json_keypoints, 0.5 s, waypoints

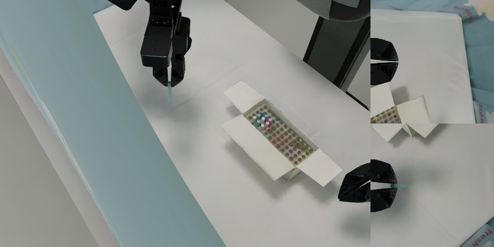R 368 -102 165, 5 5 -100, 66 -75 0, 7. L 284 311 149, 61 -22 -76, -34 -94 0, 0. Camera 703 335 894, -34 -39 -85, -75 66 0
{"right": {"points": [361.0, -107.6, 284.8, 358.7, -91.7, 165.1, 376.4, -112.0, 165.1]}, "left": {"points": [211.1, 337.6, 240.2, 280.5, 301.6, 148.7, 287.4, 320.4, 148.7]}}

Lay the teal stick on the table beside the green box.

{"right": {"points": [414.1, -183.5, 231.6, 417.7, -167.6, 112.3, 430.5, -182.9, 112.3]}, "left": {"points": [211.2, 337.7, 240.3, 280.5, 301.6, 148.7, 287.4, 320.4, 148.7]}}
